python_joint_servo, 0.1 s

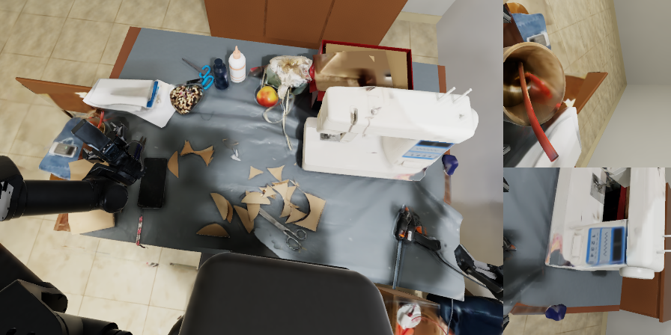R joints 49 -16 -66 -142 -29 50 51, 238 -475 211, 80 21 -57, 24 -97 -2, 107. L joints -71 67 -134 -101 105 -59 73, 398 551 69, 45 78 -42, 87 -50 0, 105. Camera 163 29 796, 27 4 -96, 15 -99 0
right.servo_j([0.856, -0.287, -1.156, -2.484, -0.515, 0.869, 0.897])
right.gripper.move(0.107)
left.servo_j([-1.240, 1.174, -2.334, -1.763, 1.838, -1.033, 1.278])
left.gripper.move(0.105)

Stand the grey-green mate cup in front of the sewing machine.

left.servo_j([-1.224, 1.161, -2.317, -1.711, 1.896, -1.016, 1.216])
left.gripper.move(0.107)
